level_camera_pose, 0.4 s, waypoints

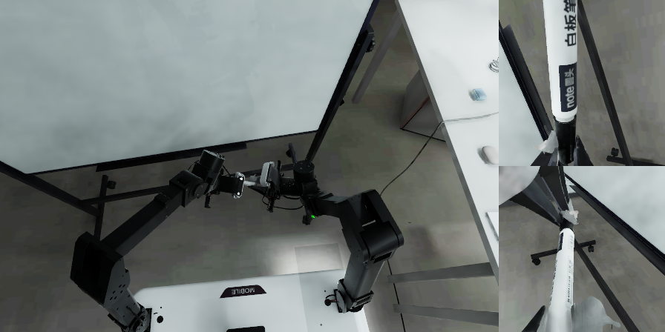R -2 800 324, -94 28 20, 21 1 98, 15. L -122 791 344, 10 87 48, -18 49 -86, 13. Camera 865, -1 90 44, 100 2 0
R500700331406528520521501598015 L470698336510587548482549414013

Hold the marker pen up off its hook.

R500700331406528520522501598000 L474698335510588547482548414000
